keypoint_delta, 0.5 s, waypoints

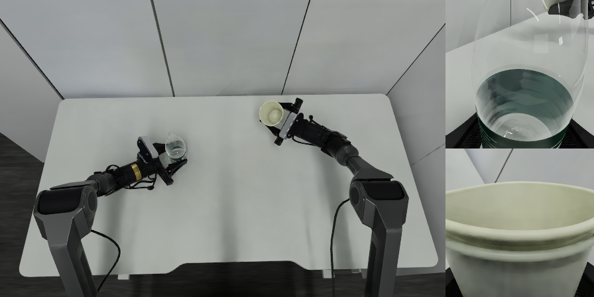R 149 811 504, -81 16 57, 43 -52 74, 60. L -136 864 384, 80 29 52, 55 -2 -83, 61. Camera 918, 1 91 42, 100 -1 0

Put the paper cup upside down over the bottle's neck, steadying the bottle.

R451445498512501526458438441 L495511506497499503502500495
